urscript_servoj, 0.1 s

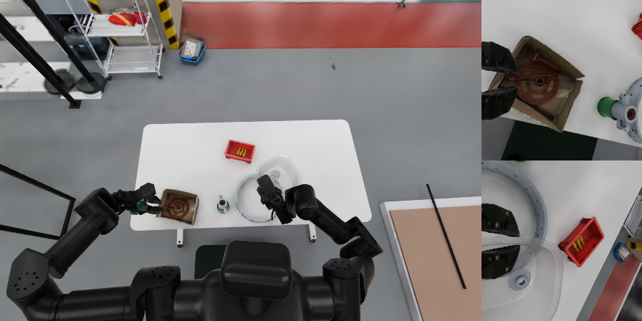R joints -26 -38 37 -130 -91 68 -68, 420 -86 145, 64 17 -75, 46 -86 19, 13. L joints -34 96 -57 -114 37 19 -45, 342 382 118, 14 -40 -91, -94 -34 0, 18. Camera 69 41 1227, 41 -2 -91, -2 -100 2
servoj([-0.4621, -0.6642, 0.6488, -2.2626, -1.5881, 1.1915, -1.1843]) # right
rq_move(220) # right
servoj([-0.5874, 1.6821, -0.9868, -1.9905, 0.6471, 0.3273, -0.7817]) # left
rq_move(207) # left

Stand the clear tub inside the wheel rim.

servoj([-0.4419, -0.6436, 0.6700, -2.2933, -1.5948, 1.1849, -1.2258]) # right
rq_move(255) # right
rq_move(206) # left
